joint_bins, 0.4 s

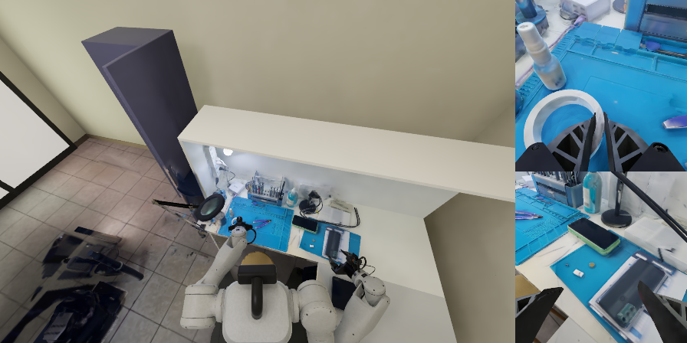R joints -124 -79 154 -122 -1 29 80, 254 -412 150, 76 27 -58, 35 -94 2, 82. L joints 82 -72 -59 -105 -56 43 57, 496 125 44, 71 7 -70, 8 -100 -1, 10. Camera -72 -26 1251, 64 3 -77, 0 -100 -3

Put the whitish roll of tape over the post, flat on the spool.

128 128 128 128 128 128 128 255 85 110 113 132 82 156 184 12
